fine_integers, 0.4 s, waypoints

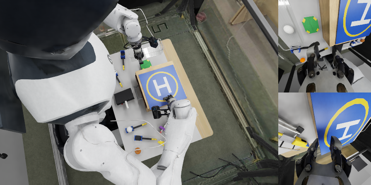R 373 -127 153, 1 41 -91, 3 91 41, 39. L 298 170 190, 9 -34 -94, -9 -94 33, 41. Camera 145 -257 1072, 8 25 -96, 95 -32 0
37289,-12695,15254,425,30685,6545,3855,29813,17049,19009,27974,-1060,1506,4148

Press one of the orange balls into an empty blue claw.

37283,-11306,15246,375,30686,6561,3876,29814,17047,18987,27976,-1068,1516,4017
